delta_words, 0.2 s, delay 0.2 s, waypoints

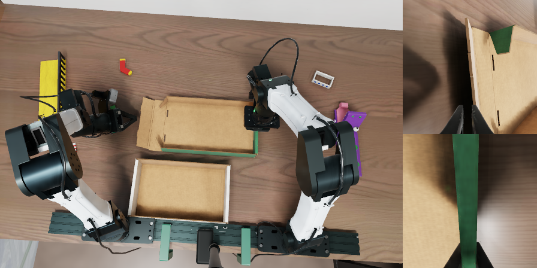R 184 891 311, 0 100 -6, 100 0 -7, 8. L -208 884 339, 72 60 37, 67 -73 -13, 7. Camera 925, 1 95 31, 100 -1 0

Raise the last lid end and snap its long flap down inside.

R right 2 down 18 near 4 tipnear 1 ccw 2 tipright 1 close 8 L right 4 down 13 near 5 tipnear 4 ccw 4 tipright 3 close 1
